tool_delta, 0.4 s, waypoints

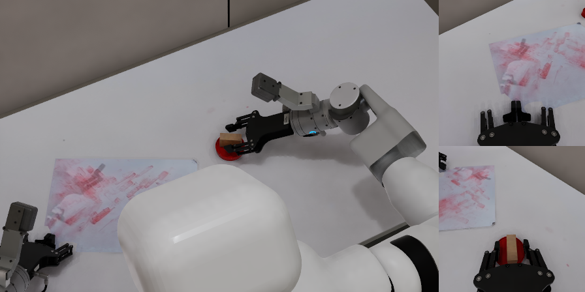R 9 1246 823, -86 50 7, 8 -1 100, 42. L -342 1271 609, 22 57 79, 96 0 -28, 0. Camera 1283, -1 84 54, 100 1 0

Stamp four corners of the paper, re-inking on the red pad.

R500500500500500500458 L498501500500499500500
